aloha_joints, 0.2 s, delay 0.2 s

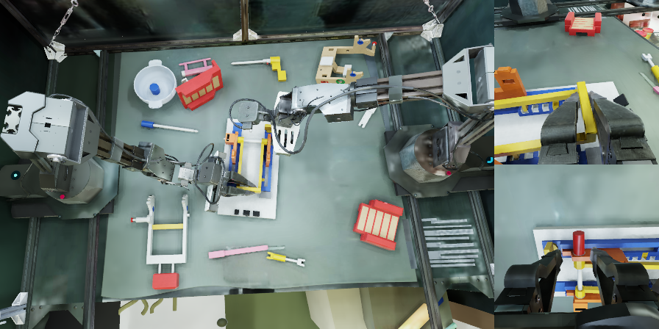R joints -11 10 16 -2 56 1, 74 -75 82, 4 12 -99, -99 17 -1, 31. L joints -3 22 51 10 -59 -4, -59 7 60, -21 -95 -25, -98 21 3, 10. Camera -204 20 861, 26 -1 -97, -6 -100 -1
[-0.054, 0.390, 0.887, 0.175, -1.029, -0.072, 0.16, -0.193, 0.180, 0.281, -0.028, 0.970, 0.016, 0.50]

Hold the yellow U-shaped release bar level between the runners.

[-0.051, 0.409, 0.891, 0.178, -1.036, -0.065, 0.00, -0.193, 0.180, 0.281, -0.028, 0.970, 0.016, 0.51]
